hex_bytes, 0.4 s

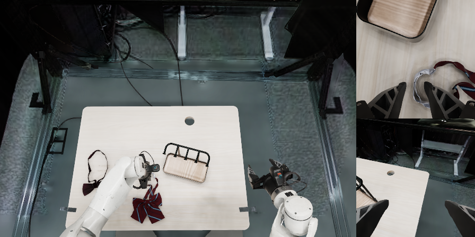R 301 1038 279, -21 57 80, 96 -2 27, 82. L -142 1289 314, 19 97 14, 12 12 -99, 27. Camera 1312, 0 91 41, 100 0 0

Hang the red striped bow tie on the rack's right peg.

8008008008008008000008047F88428128187FCFFF
